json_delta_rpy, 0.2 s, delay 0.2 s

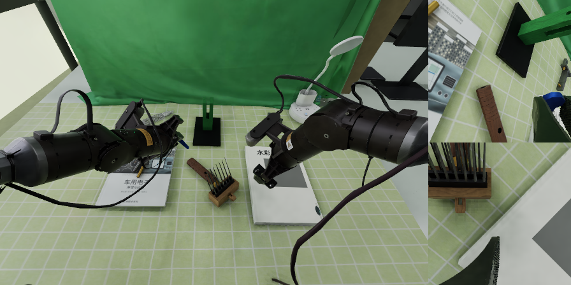R 298 -117 126, 32 12 -94, 70 -69 15, 98. L 356 131 148, 69 -35 -63, 32 -64 70, 18. Camera 13 38 515, 67 -2 -74, 1 -100 4

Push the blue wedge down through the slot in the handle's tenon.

{"left": {"position": {"x": 0.7, "y": 0.4, "z": -0.5}, "rotation": {"roll": -0.1, "pitch": 0.3, "yaw": 0.3}, "grip": 0.00}}
